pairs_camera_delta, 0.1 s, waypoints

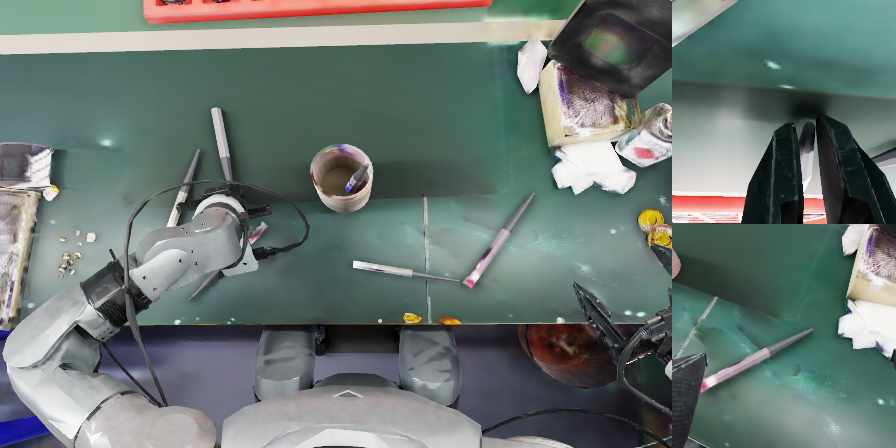R 287 48 496, -31 -66 68, 91 -41 1, 82. L -150 -47 706, -7 -39 92, -98 21 1, 7. Camera 701, -4 -11 -99

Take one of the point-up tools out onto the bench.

R: position x=+0 y=+0 z=+0 | L: position x=+1 y=-1 z=-1 rotation rx=+0.0 ry=+0.8 rz=-0.4 grip=-4
